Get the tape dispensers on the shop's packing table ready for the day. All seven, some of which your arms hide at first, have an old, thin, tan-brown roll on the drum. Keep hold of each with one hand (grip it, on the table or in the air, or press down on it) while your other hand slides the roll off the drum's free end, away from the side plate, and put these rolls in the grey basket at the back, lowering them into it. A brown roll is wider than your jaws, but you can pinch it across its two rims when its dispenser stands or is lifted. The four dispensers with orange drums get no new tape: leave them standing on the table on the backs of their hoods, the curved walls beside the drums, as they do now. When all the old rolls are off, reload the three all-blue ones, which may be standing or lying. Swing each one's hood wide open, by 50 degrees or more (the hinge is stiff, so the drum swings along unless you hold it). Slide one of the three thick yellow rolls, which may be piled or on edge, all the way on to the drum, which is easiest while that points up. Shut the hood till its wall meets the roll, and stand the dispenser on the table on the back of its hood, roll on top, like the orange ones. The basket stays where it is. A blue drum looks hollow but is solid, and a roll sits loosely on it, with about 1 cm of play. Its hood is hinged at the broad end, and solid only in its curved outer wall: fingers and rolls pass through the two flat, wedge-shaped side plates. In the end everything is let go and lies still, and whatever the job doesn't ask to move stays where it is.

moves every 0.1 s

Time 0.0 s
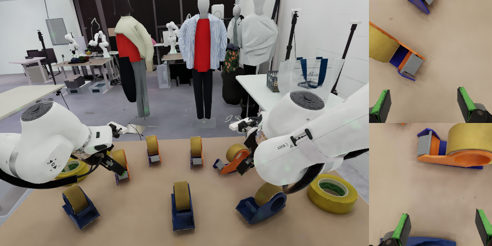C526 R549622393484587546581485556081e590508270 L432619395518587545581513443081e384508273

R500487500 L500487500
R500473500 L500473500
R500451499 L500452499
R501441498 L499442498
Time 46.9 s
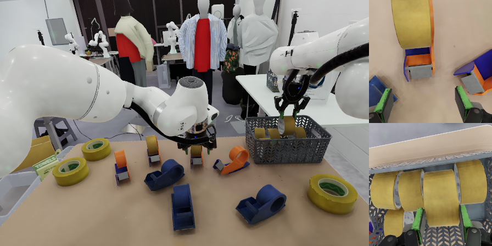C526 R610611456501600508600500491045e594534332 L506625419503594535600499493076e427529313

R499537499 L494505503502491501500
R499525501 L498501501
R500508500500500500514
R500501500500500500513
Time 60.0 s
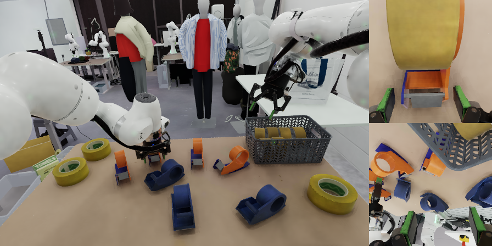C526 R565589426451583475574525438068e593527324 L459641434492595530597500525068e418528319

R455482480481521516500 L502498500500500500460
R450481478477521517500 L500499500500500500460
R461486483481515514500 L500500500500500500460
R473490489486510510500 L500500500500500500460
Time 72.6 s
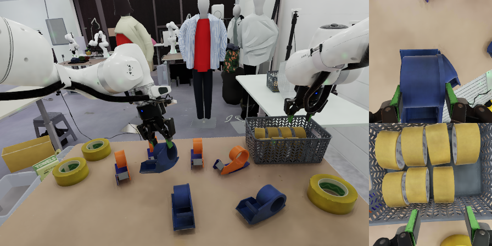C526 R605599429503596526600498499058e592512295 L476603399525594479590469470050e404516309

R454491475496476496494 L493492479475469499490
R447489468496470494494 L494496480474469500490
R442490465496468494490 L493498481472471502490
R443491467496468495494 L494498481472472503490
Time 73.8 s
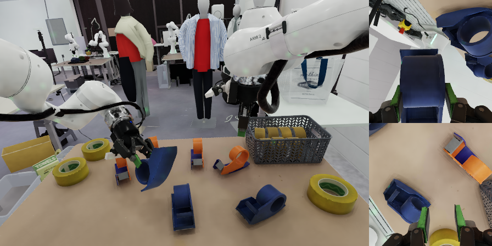C526 R540588395495600509526493596031e587509278 L466601373555542428552550569050e400522321

R451491473497472500492 L493500481466488515490
R446490470497468500500 L493501481465490515490
R441490469497467501495 L495503486473493512490
R443491469497467501500 L497503491481496508490
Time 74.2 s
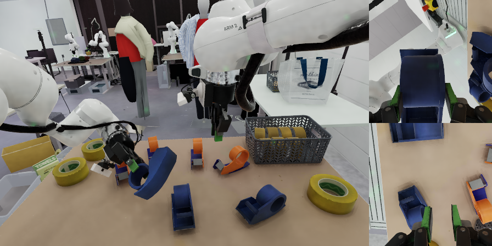C526 R518584383493600502479496598024e584509278 L464603366559520422531584545050e400525325

R443490470497467502500 L499499496491499505490
R442490470497467503500 L500498498497500501490
R443490470498468504500
R445491471498468504500
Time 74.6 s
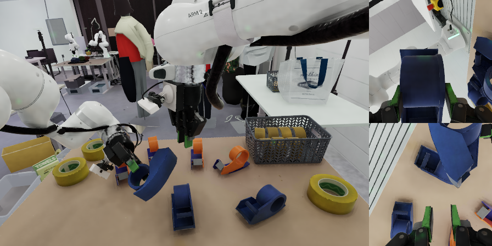C526 R494580370490599495435497576023e580510283 L464603366559517421529587541050e400526326

R459492478498476503500
R471494485498484502500
R488498495499493501500
R496499497
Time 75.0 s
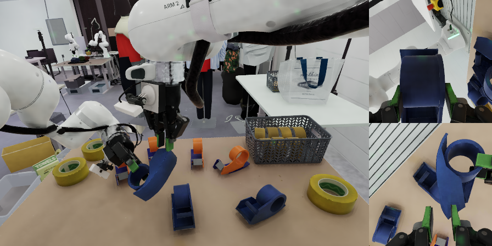C526 R483578365489599491422497562023e576511286 L464602366559517421529587541050e400526326

hold
hold
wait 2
R500511499499495499500 L500499500
R499522499497490497500
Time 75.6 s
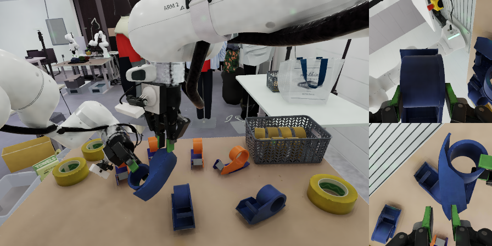C526 R484581364491599490419498559023e576511286 L464602366559517421529587541050e400526326

R497529499497493497500
R496527500499497499500
R498520498
R499519496
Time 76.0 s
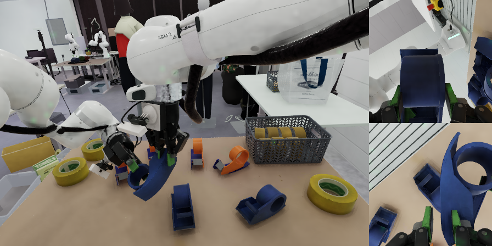C526 R483591364493599487416501555023e574512289 L464602366559518421529587541050e400526326

R499510498500500500477
R499503500500500500477
R499499501500500500480
R499500500500500500489
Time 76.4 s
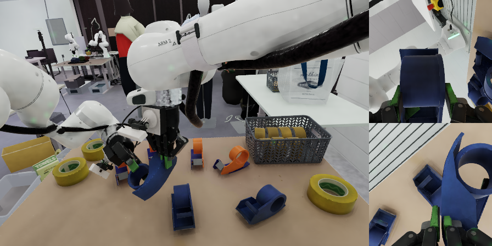C526 R483592364493599487416501555004e574512289 L464602366559517421529587541050e400526326

hold
hold
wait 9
R501500501499497499496 L500500500500501500490
R502499501498494497496 L499500501501502501490
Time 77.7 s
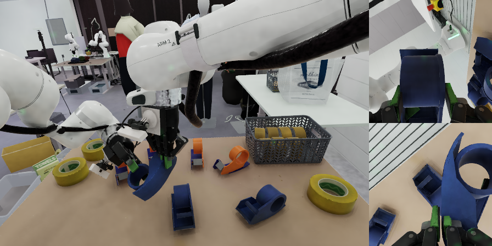C526 R483593364494599487416501554004e574512289 L463602366559518421529587541050e400526326

R504498502496490495496 L499500502501504502490
R504497503496487494496 L499499502501505502490
R505496504495484492496 L499499503502506502490
R505496505494481491496 L498498504502506503490
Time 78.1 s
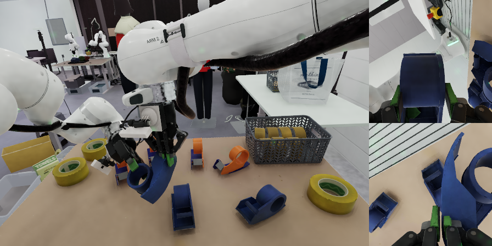C526 R484592364505598482408511537004e569515296 L463603367553521418529587541050e401527328

R504495506493480490496 L497498504502507503490
R504495507493480490496 L498498505502507503490
R503496506494483491496 L499498504501506503490
R503495506495486493496 L499497504501505503490
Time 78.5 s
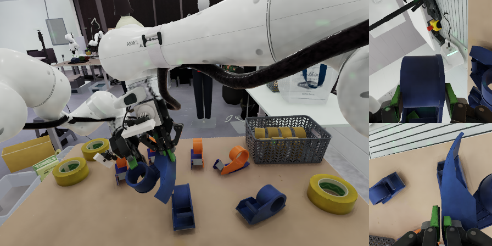C526 R486591367524594477404527508004e560522306 L462602368544526414529587541050e403530330

R502496504497490495496 L500497503501504502490
R501497503498492496496 L500498502501503501490
R501498501499496498496
hold
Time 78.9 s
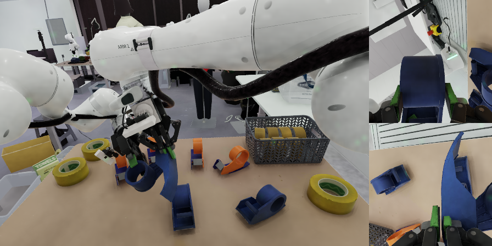C526 R487590368532592477405532496004e556526310 L462602369540528413529587540050e404531331

hold
hold
L501499500500500500522
L501499500500500500522
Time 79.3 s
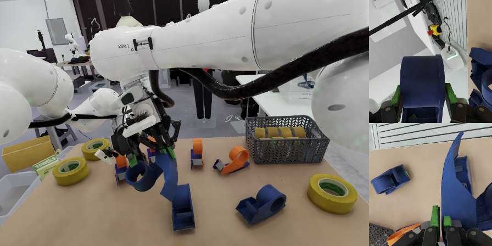C526 R486590368532592477405532496004e556526310 L462601369540527412529587540054e404531331

L501500500500500500522
L499501501500500500515
L498502501500500500506
L499501500
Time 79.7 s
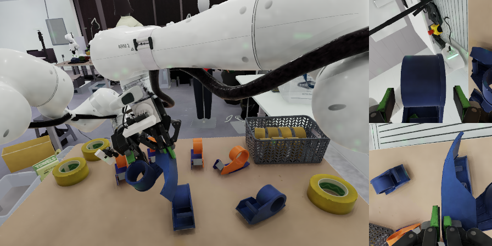C526 R487589368532592477405532496004e556526310 L462601369540527412529587540073e404532331

hold
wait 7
L494497512
L489493524
R496505500496506503496 L472493534505500499500
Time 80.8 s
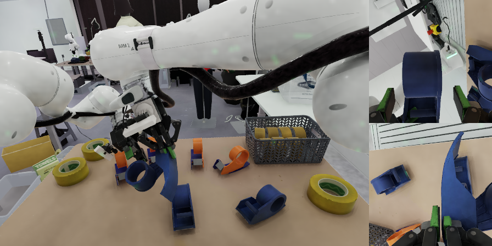C526 R487589368532592476405532496004e556526310 L460600373540528413529587541073e403534334

R492509499492512505496 L460497534509500499500
R487515501487520509496 L447503527516501498495
R484516500486523510496 L442508521519502497495
R485512499488521511496 L440512517521502497493
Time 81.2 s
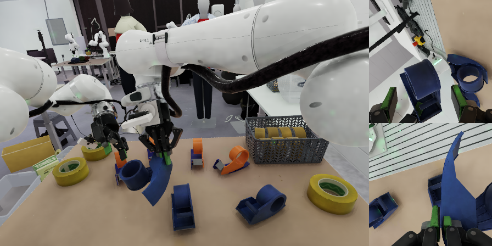C526 R482595367510588454404521519004e559528316 L437602387540547421533573560067e397532334

R489507498492517509496 L440511517520502497500
R490508497494513507496 L440512518520503498493
R492512498495511507496 L440512518521504498500
R495511500497507504496 L441512518521504499495
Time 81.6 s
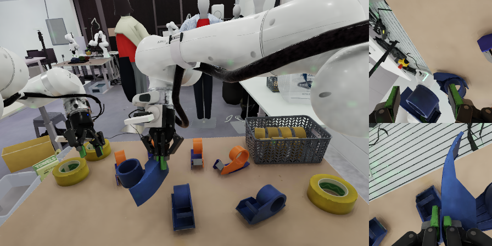C526 R478599367491584446407513535004e563527316 L411606396538567437539550577060e390526328

R499504500499503501496 L440511517520504499500
R499497498 L441512518520505499495
L441512519520505499500
R500502501 L441513518520505500494
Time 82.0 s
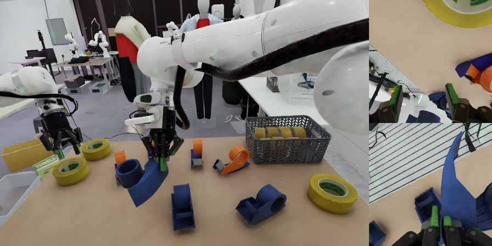C526 R478599366490583445408513536004e563526316 L386610405536583456546525585054e385522323

R500502502 L441514518520505500500
R500501501 L446523517519505501500
L451531516517505501500
L467530510512504501500
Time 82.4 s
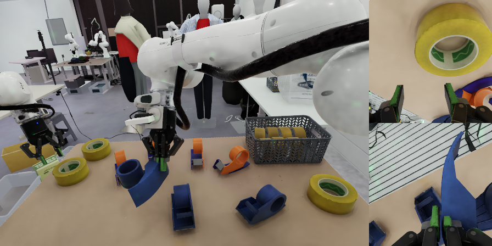C526 R478599367490583445408513536004e563526316 L364620412532592476552504585052e380520320

L479523507507502501500
L493509504503501500500
L498503502
hold
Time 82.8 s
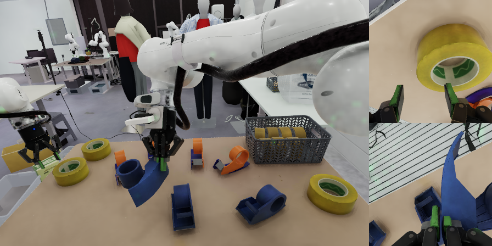C526 R478599367490583446408513536004e563526316 L360624413531593480554501584052e380521321

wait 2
L503508498
L505516497
L507525496
L508526497
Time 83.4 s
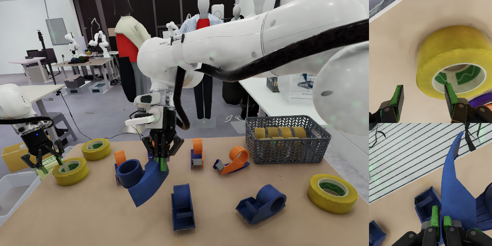C526 R478599367490583446408513536004e563526316 L362631411531593479554501584052e380521322

L507522497
L506519497
L503510499501499500460
L501504500501499500460
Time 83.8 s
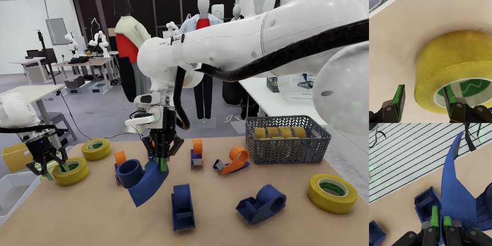C526 R478599367490583446408513536004e563526316 L364637410532593480553500585044e381522323

L500499501500500500460
L500500499500500500461
L500501500500500500470
L500501500500500500471
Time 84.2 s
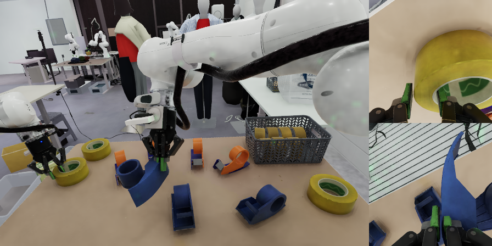C526 R478599367490583446408513536004e563526316 L364637410532593480553500585029e381521322

L500501500500500500471
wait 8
L501485499500501500490
L502470498500502500490
L513446490503511500490
L522433483504518501490
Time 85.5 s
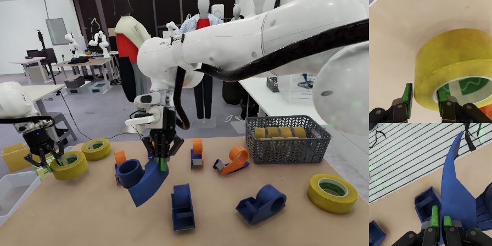C526 R478599367490583446408513536004e563526316 L367624408529593479562498578029e381518316

L535439473505527501490
L540451468506533501490
L544460465506537500490
L545459463505538500490
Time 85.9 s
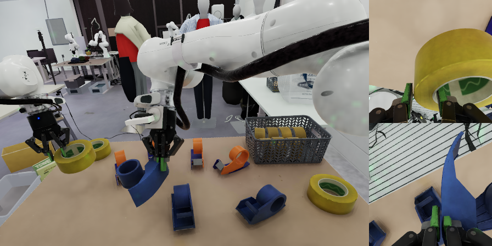C526 R478599367490583446408513536004e563526316 L385604396518595476592493538029e383510297

L543458463503539499490
L543459464502539499490
L538464468501534499490
L532468472500528499490
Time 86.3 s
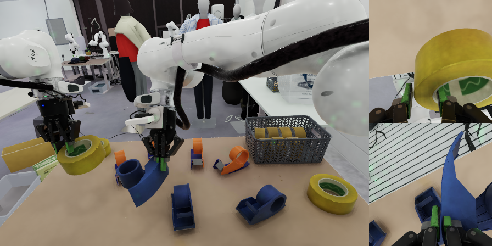C526 R478599367490583446408513536004e563526316 L402590382505596472598490485029e384508283

L530473474499525499490
L533473474499523499490
L545476470499518499490
L551479467499513499490
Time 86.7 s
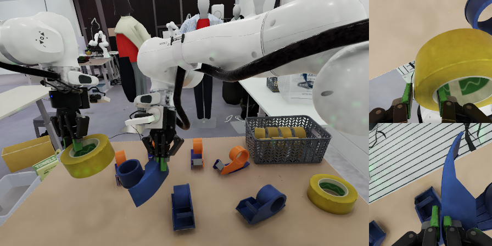C526 R478599367490583446408513536004e563526316 L419581371498596471589488456029e384508278

L544488473499506500490
L531493481
L511496492
L502495497
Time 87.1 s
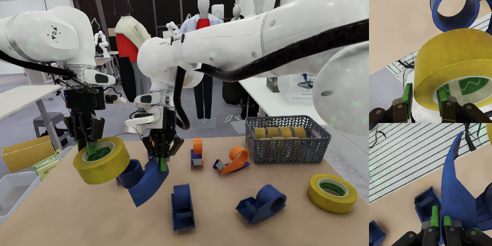C526 R478599367490583446408513536004e563526316 L430580365496595470587488453029e385508276

L499495499
L499495498
L499495498
L499495498
L499496498
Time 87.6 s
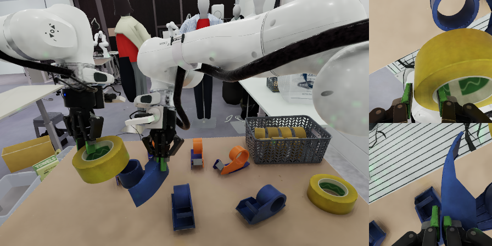C526 R478599367490583446408513536004e563526316 L429579364497595470587488453029e385508275

hold
hold
hold
L506508509498492499490
L513517518495484498490
